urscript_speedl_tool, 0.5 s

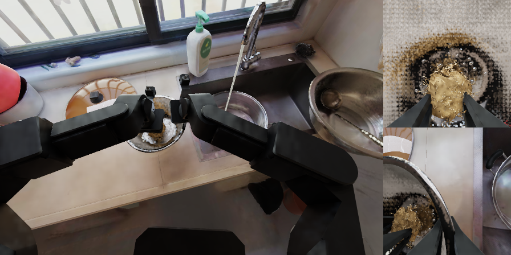R -53 492 316, -36 84 39, 93 28 25, 10. L -135 513 272, 11 98 14, 99 -10 -10, 37. Camera 811, -2 88 47, 100 2 0

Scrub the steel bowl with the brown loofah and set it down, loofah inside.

speedl(in_tool([0.000, 0.001, 0.001, 0.00, 0.00, 0.00]), a=5) # right
rq_move(255) # right
speedl(in_tool([0.002, 0.002, -0.001, 0.00, 0.02, -0.01]), a=5) # left
rq_move(203) # left
